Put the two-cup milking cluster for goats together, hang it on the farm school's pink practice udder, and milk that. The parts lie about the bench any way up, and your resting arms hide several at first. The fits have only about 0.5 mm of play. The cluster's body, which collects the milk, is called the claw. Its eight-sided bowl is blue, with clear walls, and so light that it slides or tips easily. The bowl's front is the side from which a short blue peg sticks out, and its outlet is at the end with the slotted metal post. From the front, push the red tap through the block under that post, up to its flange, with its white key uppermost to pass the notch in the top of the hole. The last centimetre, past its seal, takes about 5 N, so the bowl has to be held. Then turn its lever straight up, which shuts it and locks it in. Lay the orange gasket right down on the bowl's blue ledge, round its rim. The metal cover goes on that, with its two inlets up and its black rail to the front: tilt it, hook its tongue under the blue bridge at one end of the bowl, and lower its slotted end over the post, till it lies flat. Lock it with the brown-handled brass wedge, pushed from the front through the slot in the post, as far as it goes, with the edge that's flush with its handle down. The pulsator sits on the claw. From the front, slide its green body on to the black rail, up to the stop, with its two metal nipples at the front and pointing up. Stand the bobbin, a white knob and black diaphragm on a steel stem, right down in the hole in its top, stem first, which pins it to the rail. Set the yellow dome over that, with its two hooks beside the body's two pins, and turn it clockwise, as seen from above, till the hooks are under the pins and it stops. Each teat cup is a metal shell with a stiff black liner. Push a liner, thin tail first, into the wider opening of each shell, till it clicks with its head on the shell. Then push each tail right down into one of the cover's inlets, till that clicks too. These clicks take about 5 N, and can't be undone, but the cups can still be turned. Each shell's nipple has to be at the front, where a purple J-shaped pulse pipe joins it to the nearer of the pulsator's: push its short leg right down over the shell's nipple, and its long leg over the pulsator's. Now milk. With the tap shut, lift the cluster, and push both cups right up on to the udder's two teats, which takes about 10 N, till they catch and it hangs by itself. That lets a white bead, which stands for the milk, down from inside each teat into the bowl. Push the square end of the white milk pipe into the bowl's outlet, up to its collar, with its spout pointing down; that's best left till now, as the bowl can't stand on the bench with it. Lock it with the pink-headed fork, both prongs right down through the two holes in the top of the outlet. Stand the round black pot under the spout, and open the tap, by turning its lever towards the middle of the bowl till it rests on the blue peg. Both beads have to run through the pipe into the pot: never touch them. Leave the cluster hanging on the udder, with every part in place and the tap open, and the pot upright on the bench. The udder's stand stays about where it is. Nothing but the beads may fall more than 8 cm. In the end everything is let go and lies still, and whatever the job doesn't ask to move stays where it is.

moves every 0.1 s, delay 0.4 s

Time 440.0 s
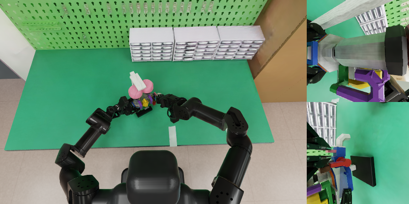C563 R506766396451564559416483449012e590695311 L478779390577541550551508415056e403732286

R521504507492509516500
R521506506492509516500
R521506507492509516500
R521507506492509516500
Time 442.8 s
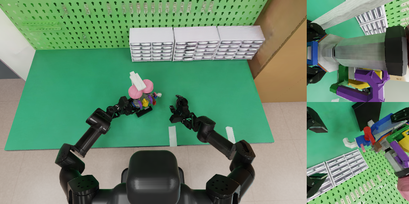C563 R532776397452520585538417541092e602725286 L478779390577541550551508415056e403732286

R514514500488512510500
R515513500488512510500
R515512501488513510500
R515513501488512510500
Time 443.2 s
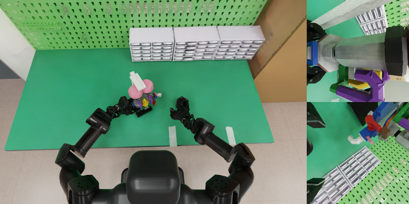C563 R536780397463526589559433544104e601727283 L478779390577541550551508415056e403732286

R514512501488512510500
R516514501487512509500
R515513501487512510500
R516514501487512510500
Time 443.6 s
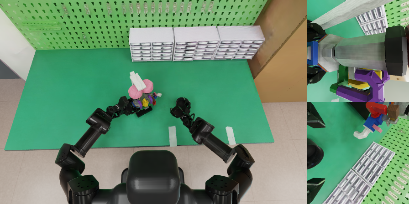C563 R540785397473537589576451543104e600729282 L478779390577541550551508415056e403732286

R517515501486511509500
R516515501487510508500
R515511503490509507500e493504502
R513508504492507506500e493504502
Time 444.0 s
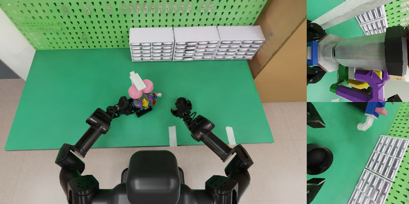C563 R544790397481550584588472537104e598731282 L478779390577541550551508415056e403732286

R510507501495504503500
R510508500495504502500
R511509499494505503500
R512508501493506504500
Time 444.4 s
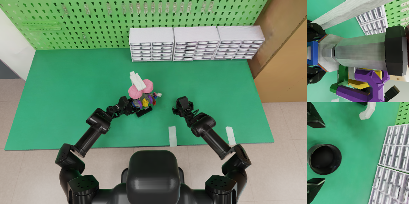C563 R547794397484561577595488529104e596732284 L478779390577541550551508415056e403732286

R512507502493506504500
R511505503495505503500
R509503503498503501500
R508502502
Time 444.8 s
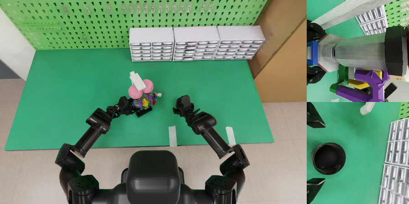C563 R549797397485567573597495525104e594732284 L478779390577541550551508415056e403732286

R507501501
R508501501
R508501501
R506501501
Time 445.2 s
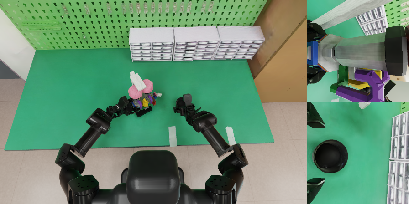C563 R550798397485570570598500520104e593732286 L478779390577541550551508415056e403732286

R504501501
R503500500
hold
hold
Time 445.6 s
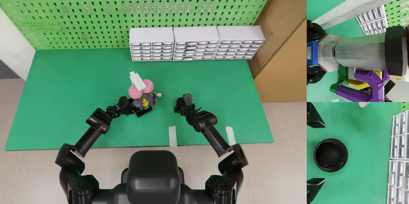C563 R550799397486570570598500520104e593732286 L478779390577541550551508415056e403732286

hold
hold
R499506505
R498511509
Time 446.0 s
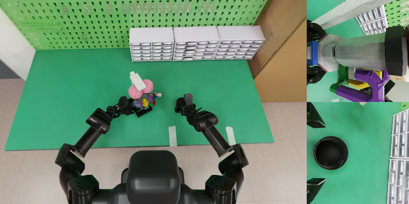C563 R552799397486570570598500519104e593732286 L478779390577541550551508415056e403732286

R496511510
R495508509
R497506508
R497506506
R497505506
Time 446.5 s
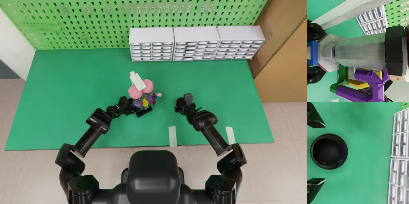C563 R552801400487570570598500519104e591732287 L478779390577541550551508415056e403732286

R496505506
R497505506
R497504504
R498502502500499500463
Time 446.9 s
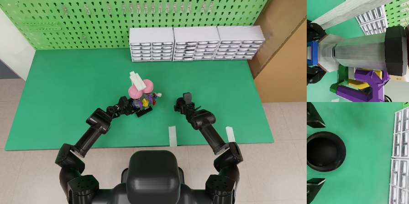C563 R551804402486570570598500519104e588733290 L478779390577541550551508415056e403732286

R498501501500499500463
R499500500500500500470
R499501500500500500485
R498501500500500500485
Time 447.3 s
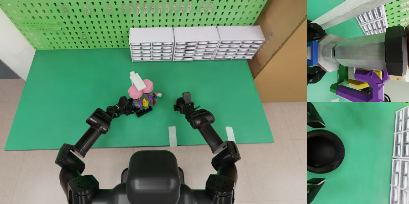C563 R551806404486570570598500519100e585733291 L478779390577541550551508415056e403732286

R498500500500500500485
hold
hold
hold
hold
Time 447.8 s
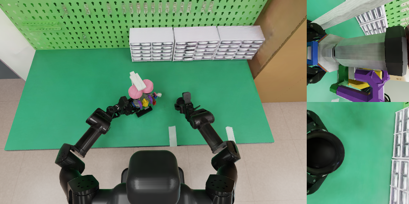C563 R551806404486570570598500520083e585732291 L478779390577541550551508415056e403732286

R502482500
R505463500501501500490
R522469507506507498490
R537490508508512496490
R532507500505511497490
R532508500505511497490
R536507504506513497490
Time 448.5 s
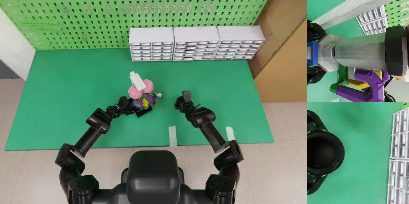C563 R551798404488570571598499518083e588732290 L478779390577541550551508415056e403732286

R531507503505511497490
R499508503502501499490
R474508506500493500490
R472504507500492500490
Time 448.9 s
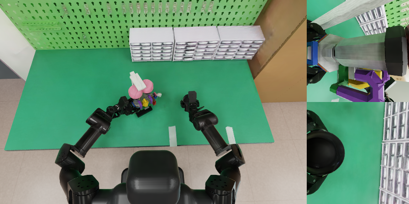C563 R565798407504563578600493501083e589733287 L478779390577541550551508415056e403732286

R472499507499492500490
R469498506498490501490
R461497506498488502490
R477496505499493501490
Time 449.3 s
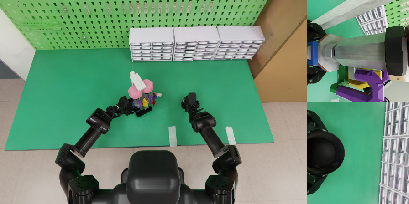C563 R563802408505561579600491501083e586735288 L478779390577541550551508415056e403732286

R478497505499492500490
R471499504498489501490
R462498505497488501490
R476496505499493501490
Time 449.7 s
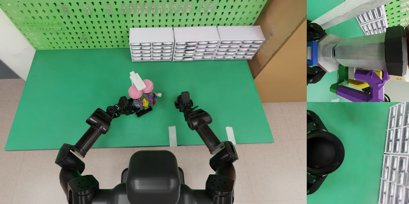C563 R551802409493564577599493515083e583734292 L478779390577541550551508415056e403732286

R476495506499493501490
R471499504497490501490
R461497505497488502490
R475495506499493501490
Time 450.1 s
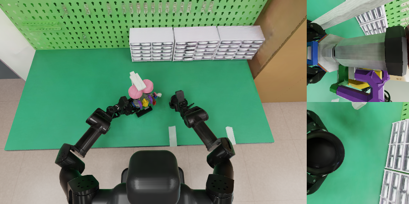C563 R539803409482566572596494529083e579732296 L478779390577541550551508415056e403732286

R478496506499494500490
R476499504499493501490
R472498505499493501490
R477497505499494501490
